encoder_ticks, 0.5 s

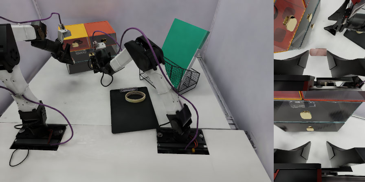R joints 50 129 84 25 27 8, 441 112 77, 88 35 -31, 37 -93 3, 62. L joints 8 89 69 -37 41 40, 373 270 159, 51 -59 -63, -72 -69 6, 66. Camera -437 -137 637, 76 3 -65, 4 -100 0
2618,3521,3002,2330,2358,2137,62,2140,3062,2838,1625,2517,2508,66

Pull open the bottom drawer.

2631,3642,3182,2254,2358,2152,61,2140,3064,2838,1625,2517,2506,25
